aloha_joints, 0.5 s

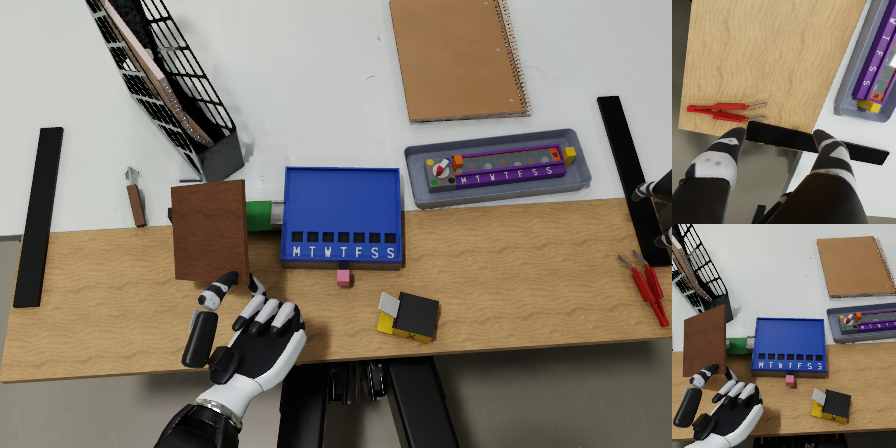R joints -96 -69 120 7 3 -1 14, 484 -366 134, 15 5 -99, 92 36 15, 54, tips 11 32 210, 15 100 204, -3 54 137, -25 64 135, -47 75 135. L joints -1 7 -11 -42 -111 -6 57, 390 166 180, 93 25 27, 37 -70 -61, 6, tips 9 64 194, 17 124 183, 25 88 133, 47 95 126, 69 106 120. Camera 119 51 891, 42 0 -91, -1 -100 0
[-0.020, 0.114, -0.200, -0.741, -1.931, -0.105, 0.994, 0.06, 0.009, 0.064, 0.194, 0.017, 0.124, 0.183, 0.025, 0.088, 0.133, 0.047, 0.095, 0.126, 0.069, 0.106, 0.120, -1.680, -1.200, 2.088, 0.122, 0.049, -0.013, 0.247, 0.56, 0.011, 0.032, 0.210, 0.015, 0.100, 0.204, -0.003, 0.054, 0.137, -0.025, 0.064, 0.135, -0.047, 0.075, 0.135]

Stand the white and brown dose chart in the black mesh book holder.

[-0.205, -0.058, -0.137, -0.549, -2.102, -0.117, 0.742, 0.00, 0.009, 0.064, 0.194, 0.017, 0.124, 0.183, 0.025, 0.088, 0.133, 0.047, 0.095, 0.126, 0.069, 0.106, 0.120, -1.680, -1.200, 2.088, 0.122, 0.049, -0.013, 0.247, 0.61, 0.010, 0.032, 0.210, 0.015, 0.099, 0.204, -0.003, 0.054, 0.137, -0.025, 0.064, 0.135, -0.047, 0.075, 0.135]
